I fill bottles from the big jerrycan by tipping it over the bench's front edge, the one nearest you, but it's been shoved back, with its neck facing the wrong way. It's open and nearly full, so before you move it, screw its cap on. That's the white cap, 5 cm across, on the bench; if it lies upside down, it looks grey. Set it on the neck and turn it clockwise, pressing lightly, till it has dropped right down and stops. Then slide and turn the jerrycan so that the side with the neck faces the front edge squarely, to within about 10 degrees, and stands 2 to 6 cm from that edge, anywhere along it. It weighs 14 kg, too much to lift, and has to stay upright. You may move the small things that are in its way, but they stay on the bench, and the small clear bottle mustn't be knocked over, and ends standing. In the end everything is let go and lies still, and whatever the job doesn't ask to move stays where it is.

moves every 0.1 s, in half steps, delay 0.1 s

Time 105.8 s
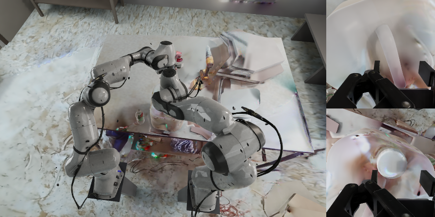C562 R511756388499600499401499483070e560647288 L517759424518594470587470460066e418685363

R558416494 L457392499493486485500
R546446494 L465428488495494495500e457480483
R536470496 L476454478e473484486
R526488498 L486476476
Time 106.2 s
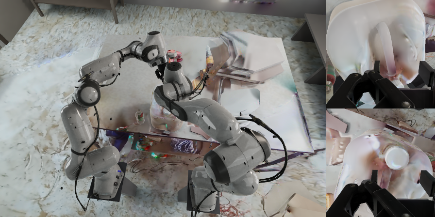C562 R515746387500600500402500483070e560646281 L514748427528591470587463467066e411683362

R522496498 L488486478
R522498498 L487490482
R522498500 L486488486
R518498501 L486488490
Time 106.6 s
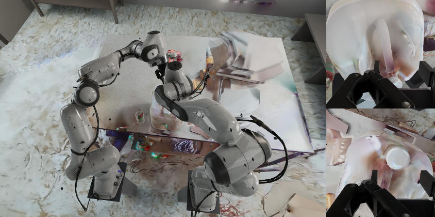C562 R516746387500600499401500483070e561646281 L514747425527591469587463467066e410683362

R512496500 L487490494
R504496499 L489494498
R500496498 L494498499
R498498498
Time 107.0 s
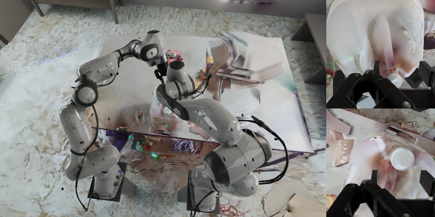C562 R518746387500600499401500484070e561646281 L512746424527591468587463467066e410682361

hold
hold
hold
hold
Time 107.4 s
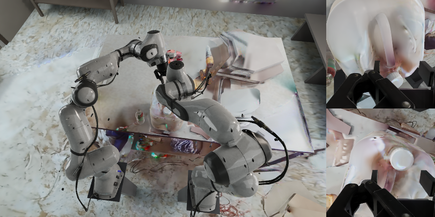C562 R518745387500600499401500483070e560646280 L512746424526591468587464467066e410682361

hold
hold
hold
hold
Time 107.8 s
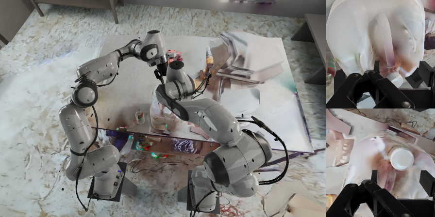C562 R518745387500600499401500483070e560646280 L512746424526591468587464467066e410682361

hold
hold
hold
hold
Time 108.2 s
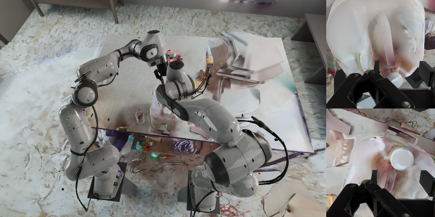C562 R518745387500600499401500483070e560646280 L512746424526591468587464467066e410682361

hold
hold
hold
hold
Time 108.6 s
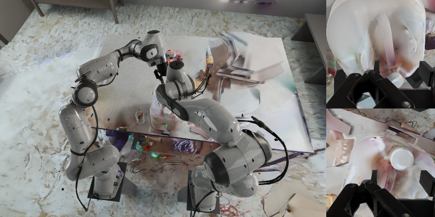C562 R518745387500600499401500483070e560646280 L512746424526591468587464467066e410682361

done
